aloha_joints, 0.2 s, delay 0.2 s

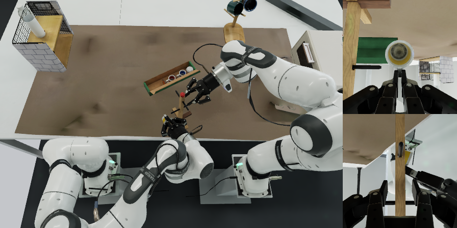R joints 17 -15 6 -146 67 100 49, 257 -49 201, -46 78 -43, -86 -51 0, 42. L joints -4 -72 -86 -136 -10 110 86, 176 44 159, 77 44 -46, -50 87 -1, 8. Camera -203 21 1079, 40 0 -92, 1 -100 0
[-0.063, -1.250, -1.498, -2.379, -0.168, 1.920, 1.497, 0.09, 0.296, -0.263, 0.099, -2.548, 1.172, 1.743, 0.852, 0.48]

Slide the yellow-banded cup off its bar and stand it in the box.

[-0.264, -1.285, -1.289, -2.619, -0.283, 1.947, 1.370, 0.00, 0.296, -0.263, 0.099, -2.547, 1.172, 1.743, 0.852, 0.48]
